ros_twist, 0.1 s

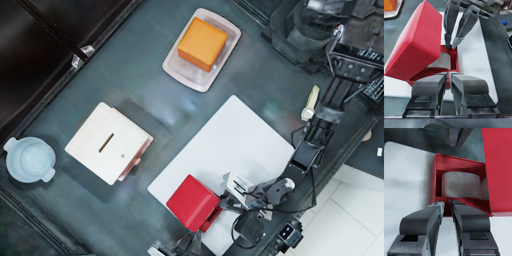R -121 55 57, 24 65 -72, 94 2 34, 2. L -118 149 76, 3 -85 -53, -100 -3 -1, 0. Camera 11 13 848, 7 -7 -100, -76 -65 0

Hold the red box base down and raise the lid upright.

right_twist: {linear: {x: 0.006, y: -0.007, z: 0.002}, angular: {x: 0.00, y: 0.00, z: 0.00}}
right_gripper: {position: 0.003}
left_twist: {linear: {x: 0.079, y: -0.010, z: 0.074}, angular: {x: 0.00, y: 0.00, z: 0.00}}
left_gripper: {position: 0.000}
